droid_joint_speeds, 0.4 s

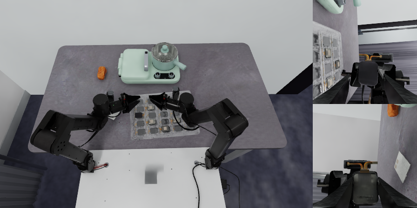R joints 30 98 29 66 -39 81, 296 -10 162, 36 93 -4, 8 -8 -99, 34. L joints -21 86 23 56 43 -78, 289 59 166, 40 -91 -11, -3 -13 99, 44. Camera -145 -11 916, 48 -3 -88, -3 -100 2

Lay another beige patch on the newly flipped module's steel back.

[-0.05, -0.06, 0.16, -0.67, -0.38, -0.89, 0.70, 0.38, -0.27, 0.29, -1.52, 0.23, 1.24, 0.48]
